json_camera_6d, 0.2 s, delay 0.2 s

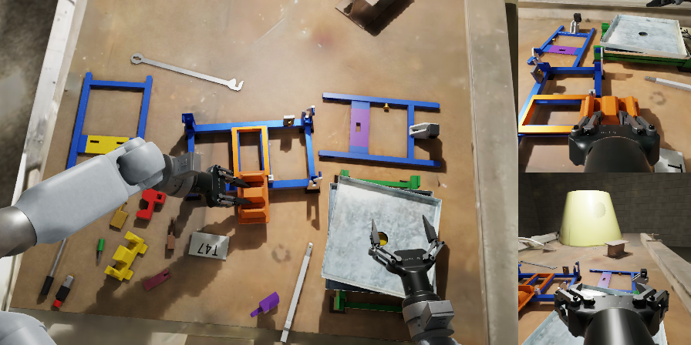R 284 91 1010, -8 -83 56, 100 -7 4, 102. L -26 51 1140, 71 21 68, 5 94 -34, 34. Camera 1149, 0 -32 -95
{"right": {"position": [0.284, 0.091, 1.010], "rotation": [-0.007, -0.557, -0.831, 0.996, -0.074, 0.041], "gripper": 0.102}, "left": {"position": [-0.026, 0.051, 1.140], "rotation": [0.707, -0.272, -0.653, 0.047, 0.939, -0.340], "gripper": 0.034}}

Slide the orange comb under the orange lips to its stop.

{"right": {"position": [0.284, 0.091, 1.010], "rotation": [-0.007, -0.557, -0.831, 0.996, -0.074, 0.041], "gripper": 0.102}, "left": {"position": [-0.029, 0.009, 1.155], "rotation": [0.707, -0.277, -0.651, 0.055, 0.939, -0.340], "gripper": 0.049}}
